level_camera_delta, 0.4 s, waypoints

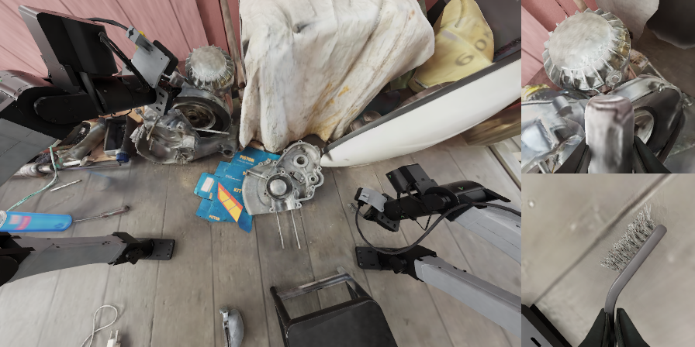R 373 548 33, -16 98 -12, 58 19 80, 7. L -240 283 354, 23 54 81, 76 42 -49, 26. Camera 612, -2 94 34, 100 2 0

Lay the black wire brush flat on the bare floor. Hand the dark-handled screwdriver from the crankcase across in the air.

R554481527512503508493 L518464512507499496474
